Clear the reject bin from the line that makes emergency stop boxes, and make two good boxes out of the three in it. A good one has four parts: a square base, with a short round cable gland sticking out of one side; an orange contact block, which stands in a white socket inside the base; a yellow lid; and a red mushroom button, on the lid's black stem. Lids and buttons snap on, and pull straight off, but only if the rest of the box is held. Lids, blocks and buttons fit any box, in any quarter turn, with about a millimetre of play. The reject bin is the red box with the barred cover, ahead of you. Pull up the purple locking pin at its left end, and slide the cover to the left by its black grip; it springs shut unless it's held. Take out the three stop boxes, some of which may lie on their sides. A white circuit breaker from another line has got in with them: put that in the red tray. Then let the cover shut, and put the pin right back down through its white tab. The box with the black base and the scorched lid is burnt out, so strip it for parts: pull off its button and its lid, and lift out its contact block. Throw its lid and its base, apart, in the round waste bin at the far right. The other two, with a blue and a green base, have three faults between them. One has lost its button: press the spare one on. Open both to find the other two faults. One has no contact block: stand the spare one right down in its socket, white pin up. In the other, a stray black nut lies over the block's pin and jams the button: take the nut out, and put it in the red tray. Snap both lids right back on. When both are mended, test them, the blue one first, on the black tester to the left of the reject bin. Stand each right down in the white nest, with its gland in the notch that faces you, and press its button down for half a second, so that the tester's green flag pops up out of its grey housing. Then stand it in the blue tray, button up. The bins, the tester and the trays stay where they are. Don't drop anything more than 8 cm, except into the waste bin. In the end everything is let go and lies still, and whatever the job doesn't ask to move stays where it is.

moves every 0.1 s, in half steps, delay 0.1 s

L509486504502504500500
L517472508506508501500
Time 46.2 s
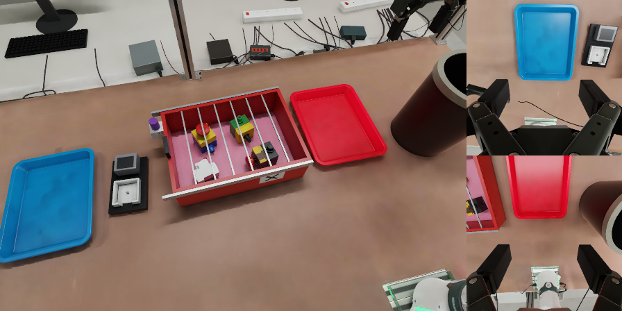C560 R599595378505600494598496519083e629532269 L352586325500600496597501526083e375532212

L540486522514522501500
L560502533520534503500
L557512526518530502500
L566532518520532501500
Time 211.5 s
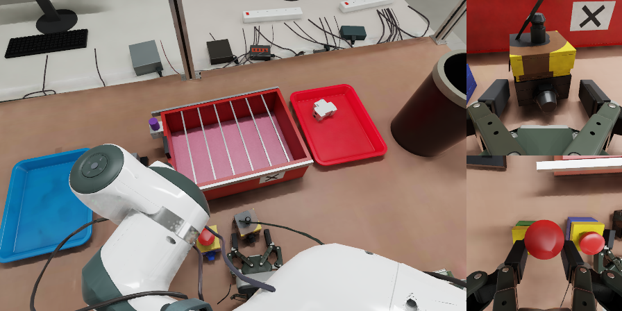C560 R460664289498600503598501521044e567566238 L511696297488526596599500513083e453581207

R640486491493498496490
R639490487493498496490e590406485
R638494484492498498490e593410490
R636498484494496499490
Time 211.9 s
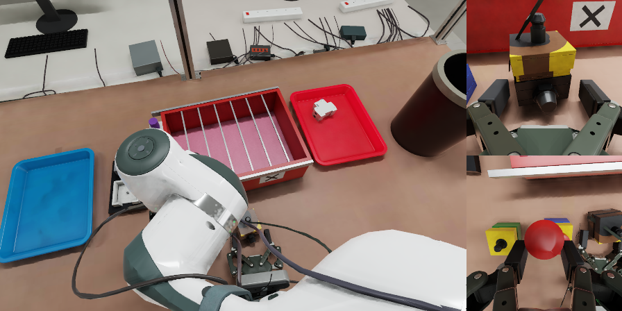C560 R475661293499600503598501520044e576555236 L511696297488526596599500513083e453581207

R636504482492496498490
R637508480492496498490
R635512480490496498490
R633516477490496498490
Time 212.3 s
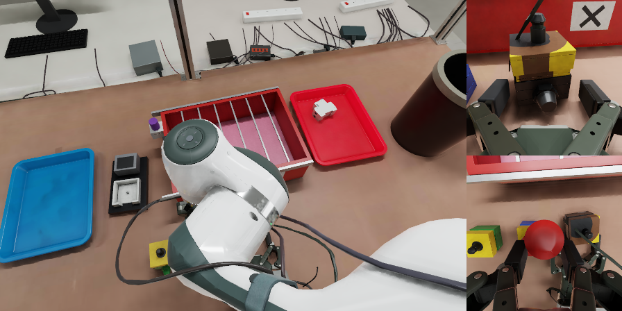C560 R489660298499600505598500519044e585547235 L511696297488526596599500513083e453581207

R632520473488494497490
R631524470488494499490
R627530467488494499490e600442545
R626536465488494499490e602446554
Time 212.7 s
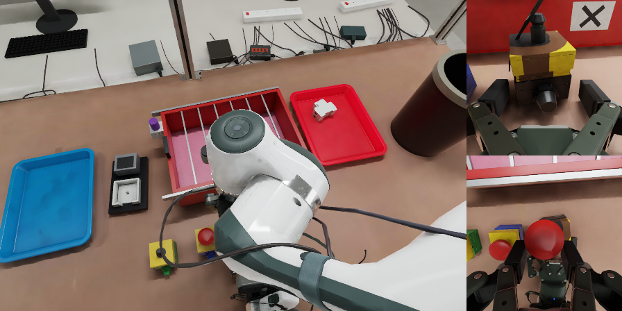C560 R504661303499600506598500518044e594541238 L511696297488526596599500513083e453581207

R625544461486492499490
R622552458486492499490
R593548449485492501490
R586554445484494500490
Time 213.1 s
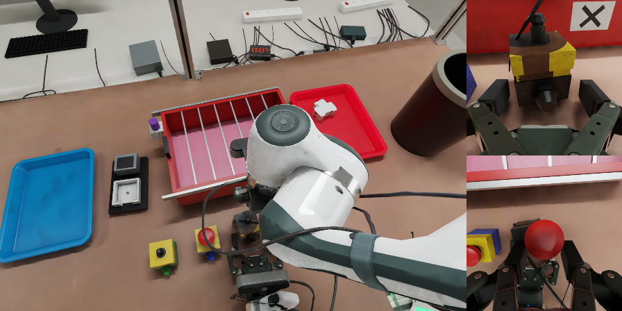C560 R519663308500600507598499519044e604535243 L511696297488526596599500513083e453581207

R586562443484496500490e591476607
R572556442485496501490
R572564443485496502490
R569564445484494504490
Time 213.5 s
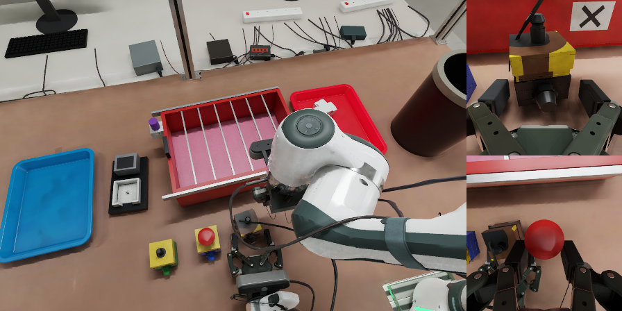C560 R530669309501600507598498519044e611533252 L511696297488526596599500513083e453581207

R562562447487494503490e545494550
R558564450489492501490e551500576
R546562447490492500490e552506591
R547574452492492500490e557512619
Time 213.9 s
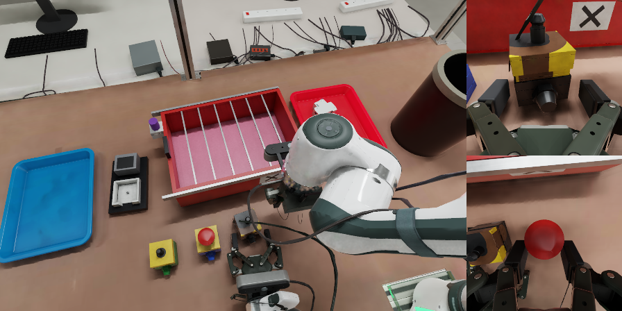C560 R537675310500600504598499518044e614532256 L511696297488526596599500513083e453581207

R543568457491492502490e561514622
R546582462493492502490e563522647
R547590466494492501490e563530662
R545594468496492501490e561536670
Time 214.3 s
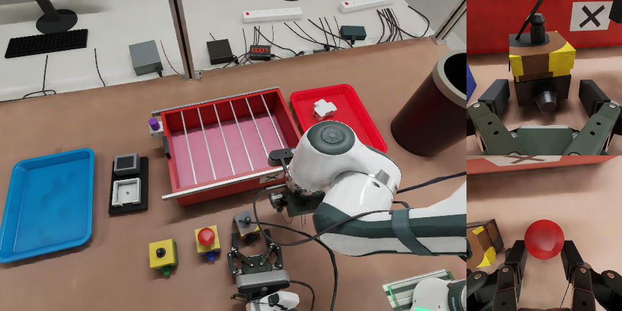C560 R541681309500600502598500518044e612533259 L511696297488526596599500513083e453581207

R535588465496492499490e564540676
R519570464496492499490e572540676
R505550462498492501490e587538674
R497534462498492501490e602534673
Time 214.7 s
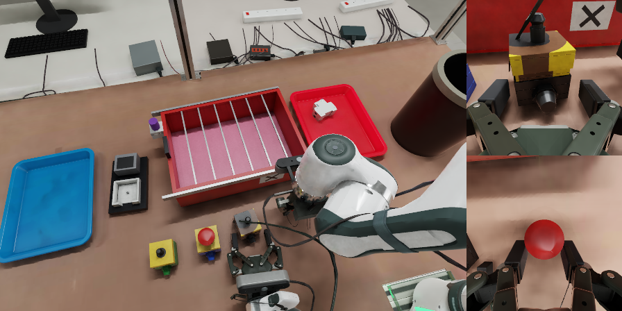C560 R547693309501600501598499518044e607536263 L511696297488526596599500513083e453581207

R497520462497494503490e614530672
R496510464497494503490e623526670
R495504464497494503490e628522667
R495506464498492501490e628526674
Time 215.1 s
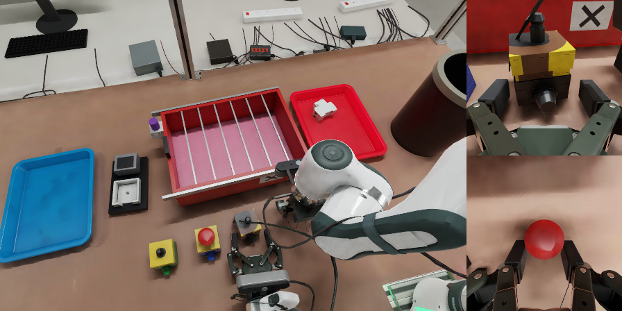C560 R547696309501600501598499518044e603537264 L511696297488526596599500513083e453581207

R495512464498492501490e627528679
R495518464498492501490e623532685
R495522464498494501490e622536689
R495520464498494501490e625534687
R492514465498494501490e629532686
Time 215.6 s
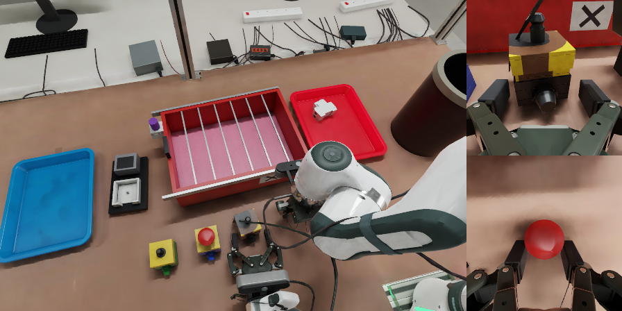C560 R547698309501600501598499518044e602538264 L511696297488526596599500513083e453581207

R492508465498492501490e634530685
R492508465498492501490e634530685
R492508465498492501490e634530685
R492508465498492501490e634530685
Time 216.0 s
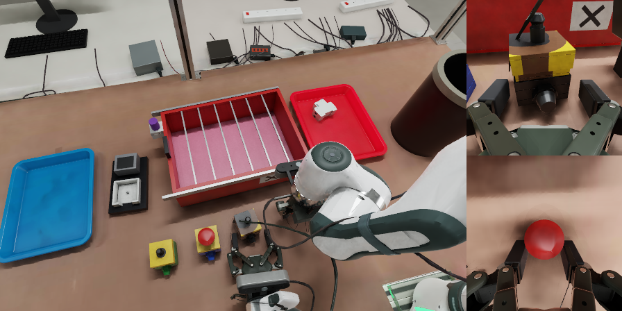C560 R547698309500600501598499518044e602538264 L511696297488526596599500513083e453581207

R494508468498494501490e636530686
R500508473e635530688
R505508479e637530688
R509508482e637530690
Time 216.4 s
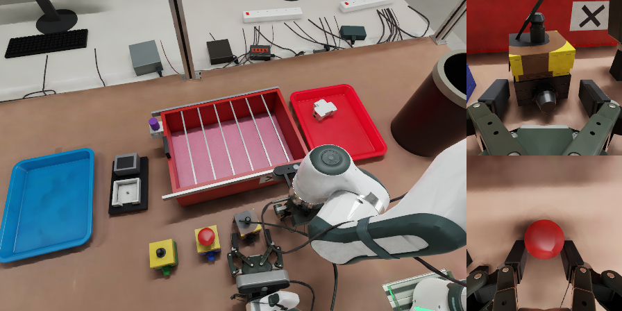C560 R545698307499600501598501520044e601538264 L511696297488526596599500513083e453581207

R511508482e637530690
R511508482e637530690
R511508482500498500526
R511508482500498500526
R511508482500498500526
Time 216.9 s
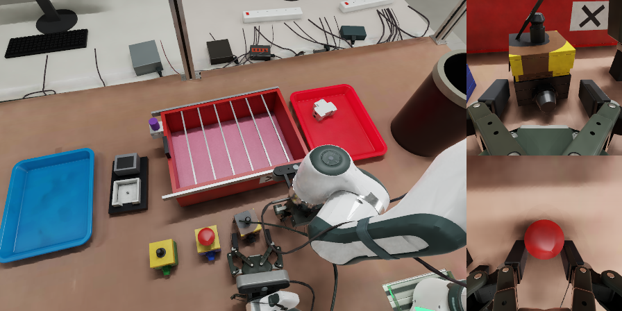C560 R545698307499600501598501521047e601538264 L511696297488526596599500513083e453581207

R508508483500498500519
R505502489500500500508
R503496495
R501492496
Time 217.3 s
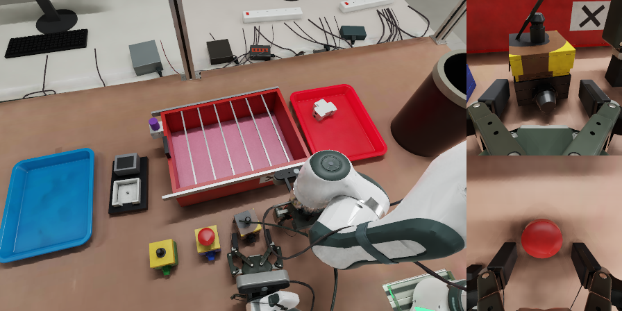C560 R546700305500600500598500522070e600539264 L511696297488526596599500513083e453581207

R500492498
R500492498
R500492498
R500492498
R502492499
R499490498
R497488497
R497490497
R499492498
R502494499
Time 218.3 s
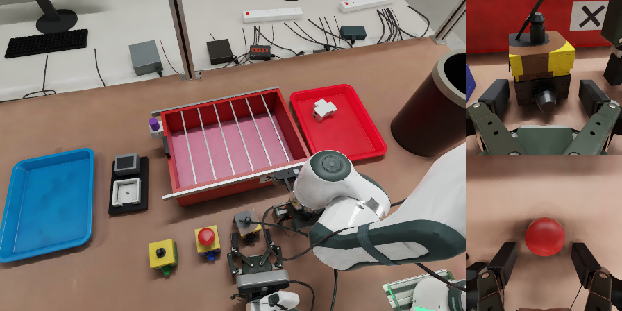C560 R545699305499600501598501522070e601538263 L511696297488526596599500513083e453581207

R502496499
R504496499
R502496499
R502498499
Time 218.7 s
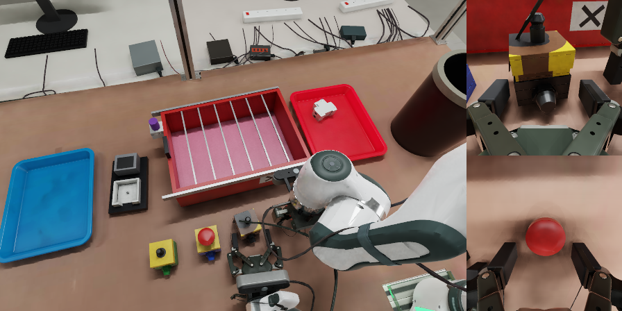C560 R545699305499600501598501521070e601538263 L511696297488526596599500513083e453581207

R502498499
hold
hold
hold
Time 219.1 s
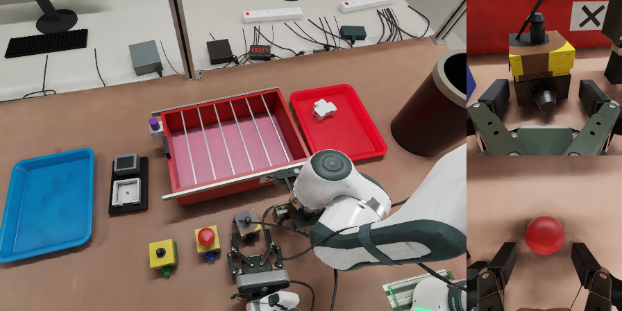C560 R545699304499600500598501521070e601538263 L511696297488526596599500513083e453581207

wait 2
R498502510
R496502516
R495502521
R494502525
R491504529e475510492
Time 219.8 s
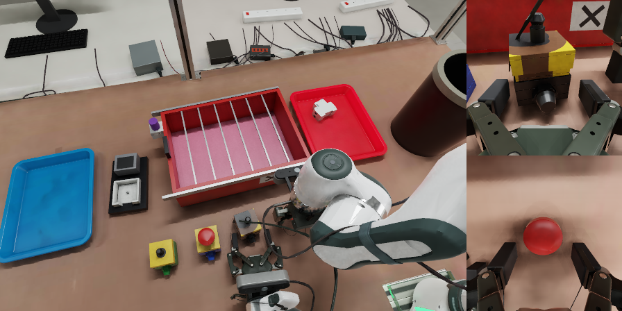C560 R546699305499600500598501520070e601538263 L511696297488526596599500513083e453581207

R490504531e470512488
R487506528
R483510518
R484514515
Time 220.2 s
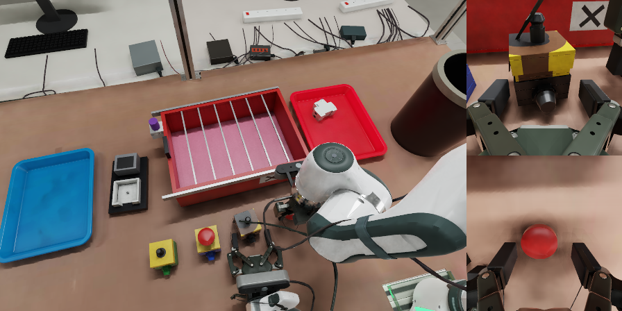C560 R546697307499600500598501520070e601538262 L511696297488526596599500513083e453581207

R488516514
R490516516
R490516516
R490518514
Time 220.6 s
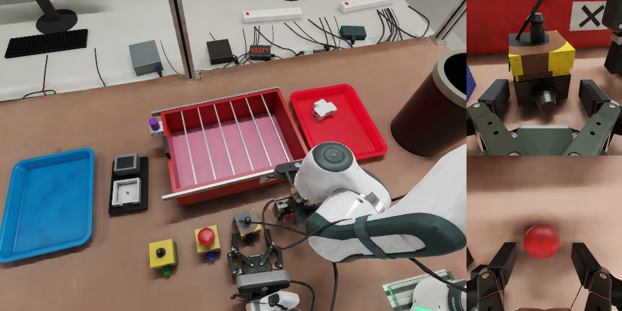C560 R545697308499600500598501520070e601538261 L511696297488526596599500513083e453581207

R493516513
R496514507
R497508503
hold
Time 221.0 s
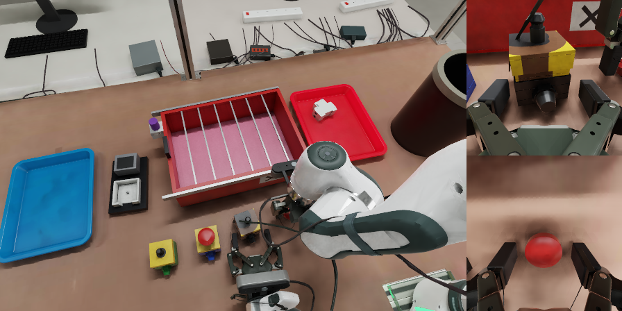C560 R545699310500600500598500521070e598540262 L511696297488526596599500513083e453581207

R499496498
R499494496
R501494496
R501494496
R501494496
R501494496
R501494496
R501494496
R501494496
R501494496
R501494496
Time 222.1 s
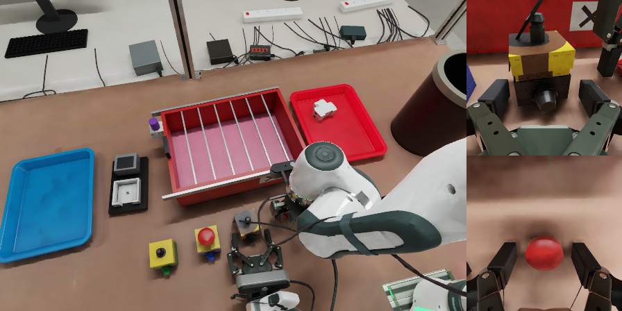C560 R544700310500600501598500521070e597540262 L511696297488526596599500513083e453581207

R503496497
R505498495
R505500495
R505500497
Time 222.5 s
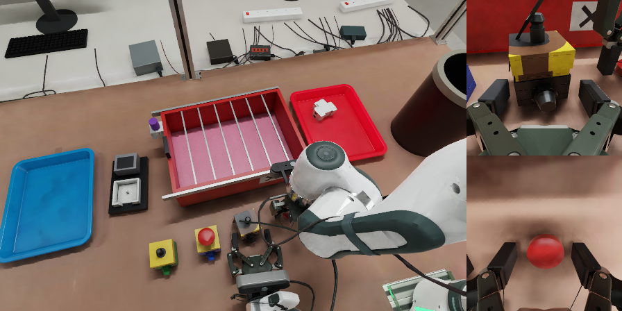C560 R544699310500600500598500521070e597540262 L511696297488526596599500513083e453581207

hold
hold
hold
hold
R500500502500500500460
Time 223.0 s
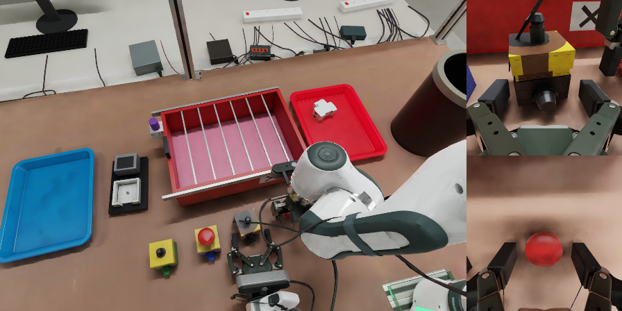C560 R545699309500600500598500521070e598539262 L511696297488526596599500513083e453581207

R500500502500500500460
R500500502500500500460
R500502502500500500460
R500502502500500500460
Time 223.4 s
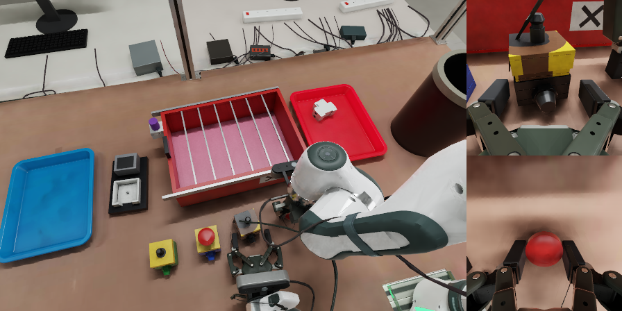C560 R545699309500600500598500521046e598539262 L511696297488526596599500513083e453581207

R500502502500500500460
R500502502500500500460
hold
hold
hold
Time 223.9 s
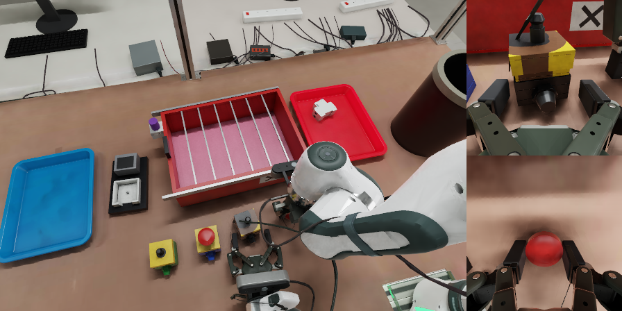C560 R545699309500600500598500521046e598539262 L511696297488526596599500513083e453581207

hold
R500492502
R500482502
R500472502
R500462502e524484477
R501448502e537478474
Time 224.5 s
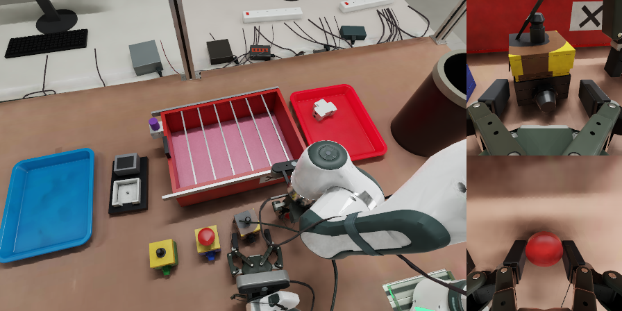C560 R544698309499600500598501521046e599539261 L511696297488526596599500513083e453581207

R502436499
R492422498
R484408506499502498490
R478398515499506498490
